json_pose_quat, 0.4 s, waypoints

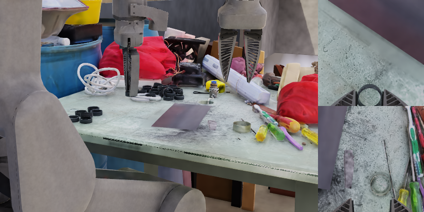R 502 -148 137, 12 8 -99, 55 -84 0, 43. L 453 130 75, 1 0 -100, -57 -82 -1, 29. Camera -431 -622 329, 78 58 -25, 60 -80 1
{"right": {"position": [0.502, -0.148, 0.137], "rotation": [0.021, -0.955, -0.286, -0.072], "gripper": 0.043}, "left": {"position": [0.453, 0.130, 0.075], "rotation": [0.002, -0.954, 0.301, -0.005], "gripper": 0.029}}

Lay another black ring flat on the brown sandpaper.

{"right": {"gripper": 0.044}, "left": {"position": [0.502, 0.057, 0.068], "rotation": [0.001, -0.953, 0.302, -0.002], "gripper": 0.023}}
